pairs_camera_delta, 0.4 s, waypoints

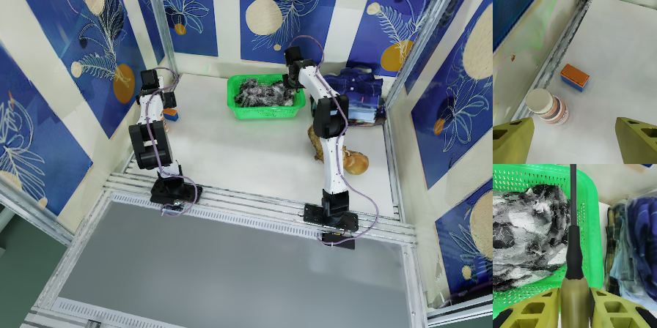R 216 -355 1230, 14 -5 99, 98 -15 -14, 21. L -356 -262 1157, -14 -17 98, 98 -16 11, 64. Camera 981, 0 -59 -81

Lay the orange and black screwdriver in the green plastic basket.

R: position x=-10 y=-12 z=+86 rotation rx=+2.5 ry=+0.6 rz=-0.8 grip=-21 | L: position x=+0 y=+0 z=+0 grip=+1
